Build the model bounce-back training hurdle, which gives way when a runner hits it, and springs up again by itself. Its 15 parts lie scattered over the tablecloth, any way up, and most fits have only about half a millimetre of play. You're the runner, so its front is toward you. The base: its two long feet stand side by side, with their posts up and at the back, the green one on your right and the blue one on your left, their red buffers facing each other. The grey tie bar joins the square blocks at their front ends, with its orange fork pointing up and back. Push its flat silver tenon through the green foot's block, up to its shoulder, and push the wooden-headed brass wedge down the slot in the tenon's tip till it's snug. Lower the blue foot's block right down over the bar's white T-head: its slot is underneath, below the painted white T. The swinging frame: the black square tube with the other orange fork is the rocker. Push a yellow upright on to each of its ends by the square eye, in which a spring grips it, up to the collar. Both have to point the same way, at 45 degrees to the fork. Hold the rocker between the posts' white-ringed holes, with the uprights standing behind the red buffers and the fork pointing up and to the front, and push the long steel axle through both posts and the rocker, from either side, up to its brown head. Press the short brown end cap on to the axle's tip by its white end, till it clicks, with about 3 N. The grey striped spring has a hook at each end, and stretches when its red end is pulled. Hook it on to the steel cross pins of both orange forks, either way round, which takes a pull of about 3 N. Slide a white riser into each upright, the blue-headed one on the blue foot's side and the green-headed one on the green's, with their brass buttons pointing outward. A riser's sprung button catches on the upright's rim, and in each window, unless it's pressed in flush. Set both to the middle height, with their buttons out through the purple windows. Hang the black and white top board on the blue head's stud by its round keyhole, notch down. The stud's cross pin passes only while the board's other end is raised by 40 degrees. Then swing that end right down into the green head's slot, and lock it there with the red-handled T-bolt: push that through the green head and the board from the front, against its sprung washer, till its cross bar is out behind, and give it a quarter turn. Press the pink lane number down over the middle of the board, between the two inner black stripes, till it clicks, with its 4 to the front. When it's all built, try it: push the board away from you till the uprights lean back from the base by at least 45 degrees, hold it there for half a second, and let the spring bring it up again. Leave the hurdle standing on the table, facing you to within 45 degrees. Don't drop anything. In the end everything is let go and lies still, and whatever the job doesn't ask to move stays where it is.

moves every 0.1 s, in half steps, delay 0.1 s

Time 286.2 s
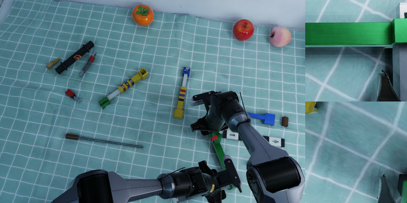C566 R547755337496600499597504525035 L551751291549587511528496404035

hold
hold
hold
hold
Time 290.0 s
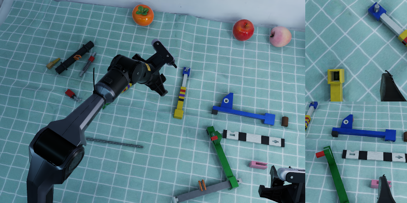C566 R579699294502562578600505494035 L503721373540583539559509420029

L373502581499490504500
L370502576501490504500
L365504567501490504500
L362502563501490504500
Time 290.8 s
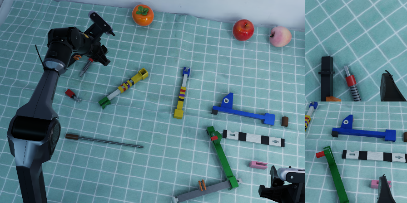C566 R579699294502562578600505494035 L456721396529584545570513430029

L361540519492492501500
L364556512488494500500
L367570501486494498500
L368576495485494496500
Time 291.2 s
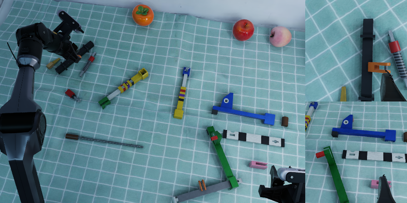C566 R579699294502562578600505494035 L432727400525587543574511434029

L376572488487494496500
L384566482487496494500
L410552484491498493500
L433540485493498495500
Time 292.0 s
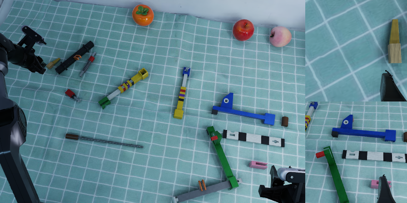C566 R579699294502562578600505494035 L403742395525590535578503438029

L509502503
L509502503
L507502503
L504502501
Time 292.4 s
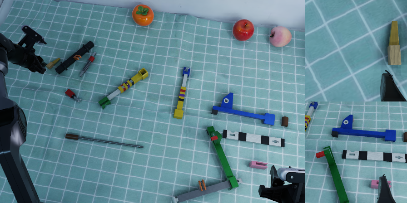C566 R579699294502562578600505494035 L404742396525590535578502438029

hold
hold
hold
L505512505
L512524510500498498500
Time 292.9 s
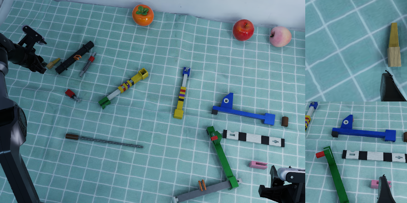C566 R579699294502562578600505494035 L404743396526590535578502437029

L515538516
L519544519500496498500
L516540524
L512534522
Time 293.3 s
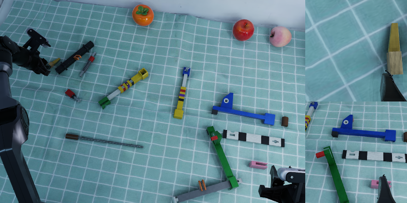C566 R579699294502562578600505494035 L406749397527590533578500437029

L507524519
L505516517
L504508513
L502500510
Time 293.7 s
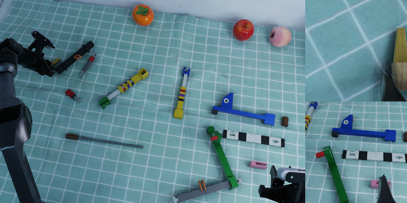C566 R579699294502562578600505494035 L407754399527590533578500437029

L501498508
L501498508
L501496508
L501498506
L501498506502498500471
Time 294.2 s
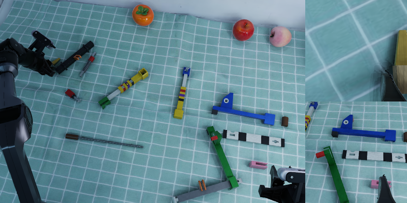C566 R579699294502562578600505494035 L408754399527590534578500438029

L501498504502498500471
L500498502500498500486
L500500500500500500488
L500500500500500500489
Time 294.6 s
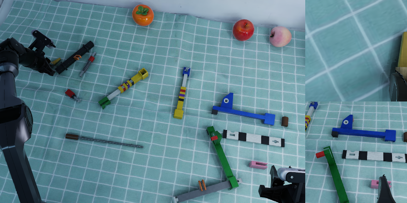C566 R579699294502562578600505494035 L408754400527590535579500439012

L500500500500500500489
hold
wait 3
R495496509500488486485 L500484500
R493494517498476474485 L502470500
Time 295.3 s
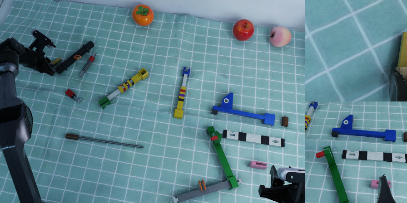C566 R579699294502562578600505494031 L408754400527590535579500439012

R487488531497460454492 L518442501504504497490
R484482539496448438500 L536420500506506497490
R477478546499442431500 L569398499513512494490
R473478547501440429500 L596382503519516491490
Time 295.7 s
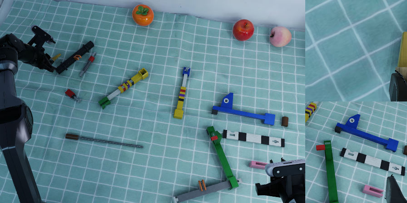C566 R576697299499564577597483515020 L410746401528589537578501438012

R465478548503438429500 L613380498522518486490
R459478549505438428500 L620384493522520486490
R453476550507438428500 L621386482522522486490
R447476549509438430500 L618386477522520486490
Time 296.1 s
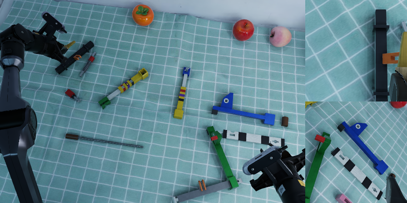C566 R570693307497564577573449545020 L428727401538582543572503431012

R441476548511438429500 L620398464519522483490
R434476545513438431500 L624410455515522479490
R426476542515438433500 L630436438508526474490
R421476539517438432500 L634454426501528469490
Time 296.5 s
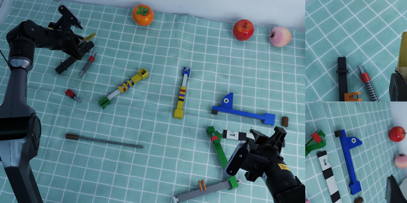C566 R559689315493561579531426560020 L449711395551573545564503423012

R413478536520438434500 L632464414498528466490
R408478531520438434500 L631466406496528464490
R401478524524438435500 L625462399496528462490
R396478519526438435500 L623458395496526460490
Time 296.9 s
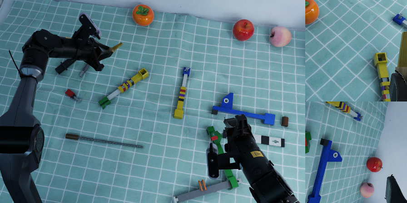C566 R543687321486558580481419556020 L470705381570562535551490415012

R397480513527440439500 L615454386495524458490
R398482508527444443500 L612452380493524459490
R417486501523456456500 L603450376493522459490
R435488498521466464500 L597448373493520457490
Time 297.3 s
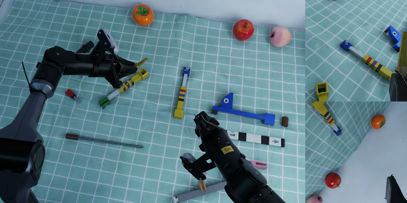C566 R525685323477553581440426532020 L489699363586545523537476410012

R463492498513480480500 L590456368492518463490
R484494499508490489500 L588464366491518469490
R496496499503496495500 L578476368493516479490
R498496500 L569484373492514485490
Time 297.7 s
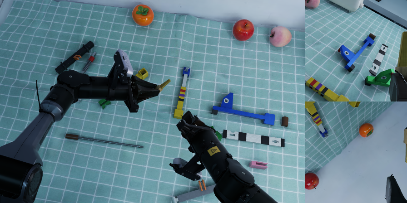C566 R519684323473551582430431520020 L505692342595529512522465409012

L548492399494512489490
L534494420495508493490
L517496453497504496490
L506496477
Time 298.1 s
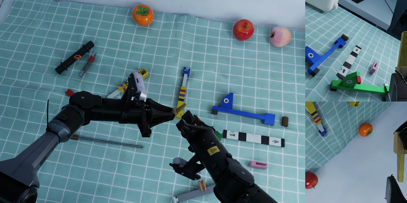C566 R519684323473551582430432519020 L513691326597524506515461409012

L500496490
L499498494
L499498492
L499498492
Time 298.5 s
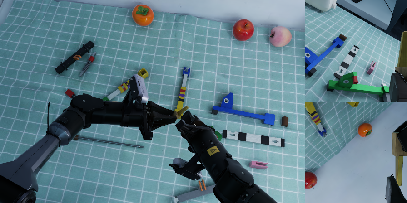C566 R519684323473551582429432519020 L514691325597524506515461409012

L499498494
L499498496
L501498496
L501498496
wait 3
R498506511
R496510523
R493514532
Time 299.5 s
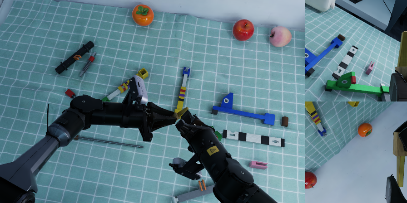C566 R518684323473551582429432519020 L514691324597524505515461409012

R490516536
R491512532
R492510528
R497504519
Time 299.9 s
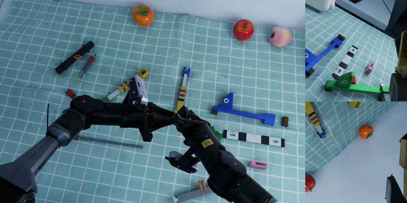C566 R516687328473552581428433519020 L514691324597524505515461409012

R500500510
R503498506
R503498506
R503498506
R503498506
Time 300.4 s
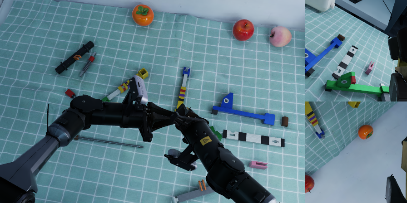C566 R516688329473551582428433519020 L514691324597524505515461409012

R503500504499502504479
R500500502498502502479
R500502500498502502493
hold
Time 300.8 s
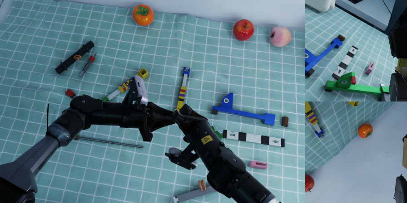C566 R516687330473551582429433519004 L514691324597524505515461409012

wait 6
L500500500500500500514
L500500500500500500512
L500500500500500500508
hold
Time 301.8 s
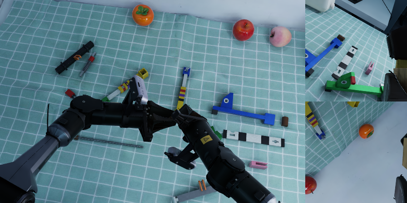C566 R516688330473551582430431521004 L514691324597524505514461409023

hold
hold
L484498501
L467494499
L453490498
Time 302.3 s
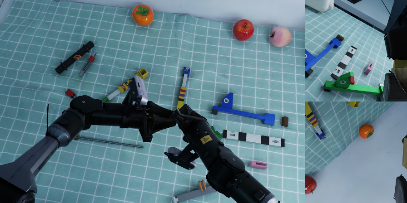C566 R516688330473551582430432520004 L513690323597523505514460409023

L443488501
L460494500
L478500502
L490504502
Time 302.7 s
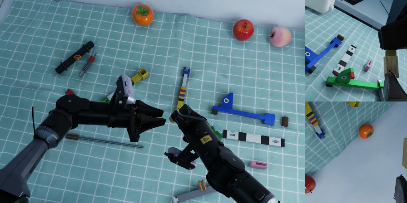C566 R516688330473551582429432520004 L506688323597523504513462409023

L494504503
L495504505
L495504505
L495502505
L496502503
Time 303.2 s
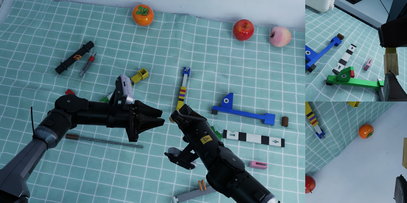C566 R516688330473551582429432520004 L506688323597523505514461409023

hold
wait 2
L502500498486498502505
R500502500 L503502495472494504505
L505500495453488508500
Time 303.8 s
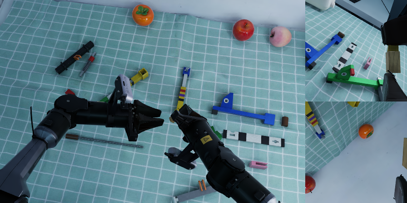C566 R516688330473551582429432520004 L505689323597524505515457411026

L508498497443484511500
L508496499437478512500
L508496499435474513500
L508494501437470512500
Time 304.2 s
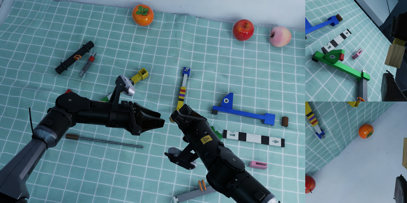C566 R516688330473551582429432520004 L505689322595532504526432432027

L509492505439468512500
R502514486491508510497 L507492507441466512500
R501526471483514519497 L506490509441464510500
R506540461475528532497 L504488510443460509500
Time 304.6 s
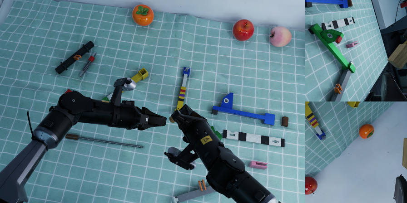C566 R516688329474552581432430522004 L506689322591541507541415467027

R509546456468536540497 L504486512444458507500
R509536470469544548497 L504482513446456505500
R510522484474546551497 L505480517448454504500
R506508499478548554497 L503478518450454502500
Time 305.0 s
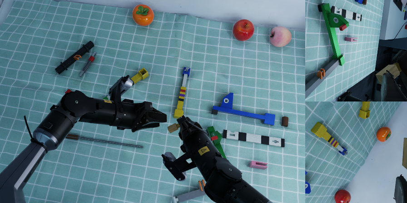C566 R517693324477558578456422545004 L506689323586549512548413507027

R506500509483548555497 L503476518451452500500
R505496515485548555497 L503474518457452497500
R501492520487548555497 L503472520459454497500
R501492520488546553497 L503474518469462495500
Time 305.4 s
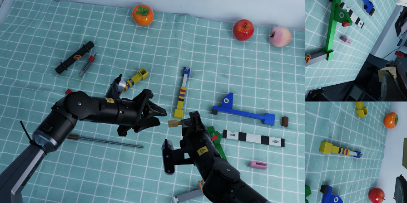C566 R519693325479559578496420559004 L505687325581555518543422545027

R501494518488544551497 L505476515479468495500
R501496516490536540497 L504480512491482495500
R500498512493528532497 L506482511499490496500
R499500508497516517497 L506484509506496497500
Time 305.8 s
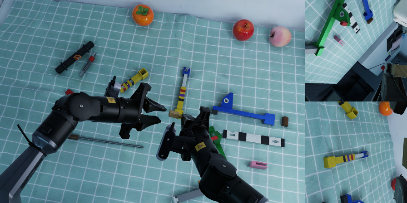C566 R520691327482558579531427561004 L505685326579558522534429562027

R499502506499508506497 L506486509506498497500
R499502504 L506486509508498499500
R499502504 L505486507508498499500
R498502502 L505490507506498499500
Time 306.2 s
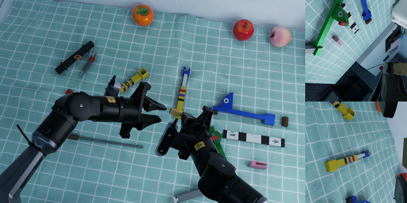C566 R520691328482558580539429559004 L505685327579557523534429562027

R496502503 L503494504
R498502502 L502496502
hold
hold
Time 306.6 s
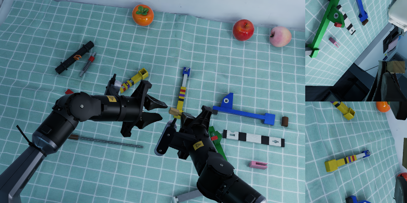C566 R520691328483558580538429559004 L506684327579557525533428560027

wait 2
L511508504
L524516508500502498500
L532524511
L536530512
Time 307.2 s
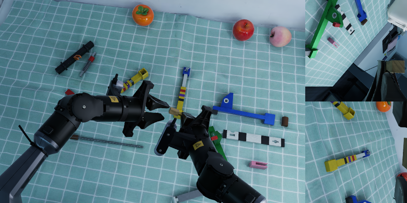C566 R520691328483558580538429559004 L507684328579556525533427560027

L532526511
L526522508
L517516505
L511510502
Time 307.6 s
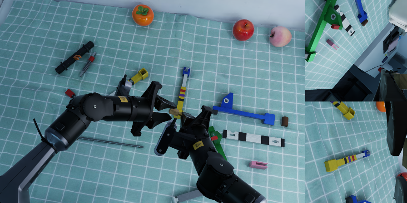C566 R520691328483558580538429559004 L512687329579556525533427560027

L507508503
L504508501
L504508501
L504508501
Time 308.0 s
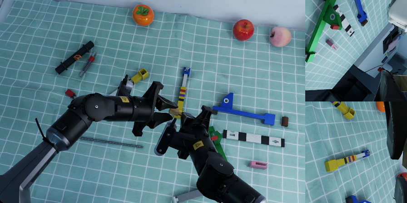C566 R520691328483558580538429559004 L512688329579556525533427560027

L502506502498502500472
L502504502498502500472
L500502500500502500487
L500502500500500500488
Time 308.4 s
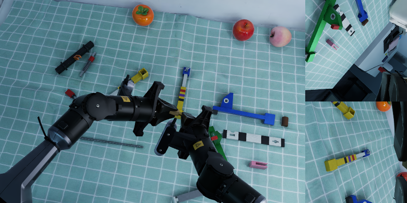C566 R520692328484558580538429559004 L513688329579556524533427560012

L498502500500500500488
L498500500498500500488
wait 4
R498500500500498500514
R498500500500498500512
R498500500500498500508
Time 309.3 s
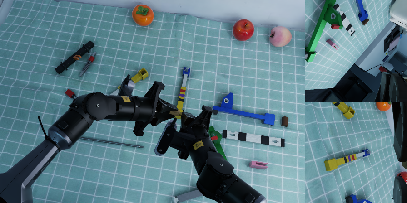C566 R520692328484558580538429559011 L513688329579556523534427560012

hold
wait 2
R502494486
R503484471
R508476460
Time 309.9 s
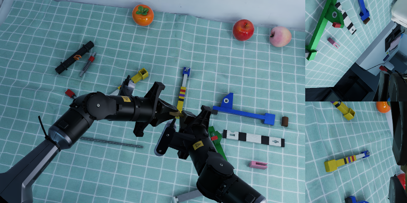C566 R519691328482558580537429560015 L513689329579556523534428560012

R515470453
R517482465
R515492479
R513498492
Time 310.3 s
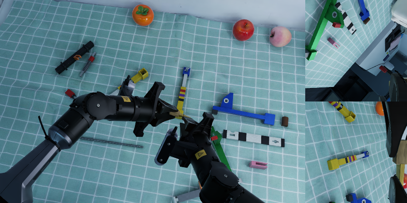C566 R519687322481557580537429560015 L513689329579556523534428560012

R511502494
R511500494
R510502496
R506502497
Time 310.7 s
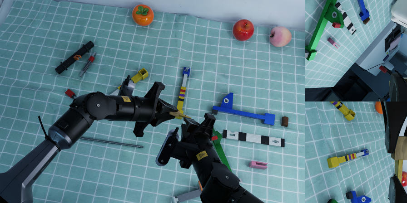C566 R520686321482557580537429559015 L513689329579556523534428560012

R502502498
hold
hold
hold
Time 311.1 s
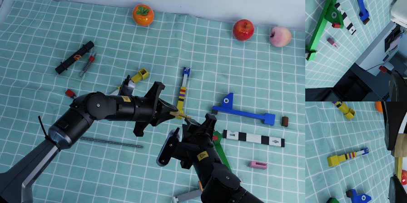C566 R521686321483558580538429559015 L513689329579556523534428560012

R521484515500506500514
R541464530500512500514
R567448552500518498507
R584440567499522494500
